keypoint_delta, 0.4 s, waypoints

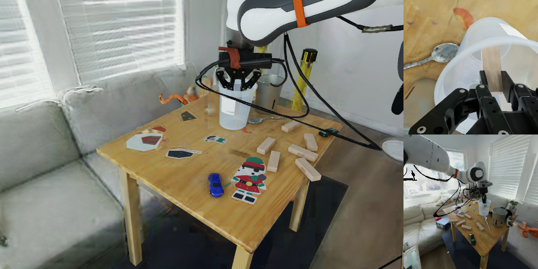R 111 321 768, 2 98 18, -100 1 7, 24. Camera 420, 0 52 85, 100 0 0

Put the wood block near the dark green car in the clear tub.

R503496496477501502523501499
